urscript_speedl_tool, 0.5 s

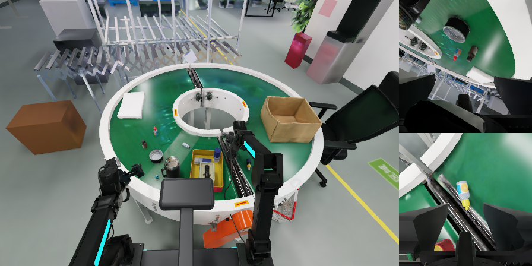R 243 760 669, 12 81 58, 88 19 -44, 50. L -292 698 430, 2 49 87, -87 44 -23, 82. Camera 870, 2 72 70, 100 -3 0

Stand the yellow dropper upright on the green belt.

speedl(in_tool([0.002, -0.024, 0.096, -0.02, -0.01, -0.31]), a=5) # right
rq_move(108) # right
speedl(in_tool([0.016, -0.017, -0.081, 0.11, -0.68, 0.73]), a=5) # left
rq_move(1) # left
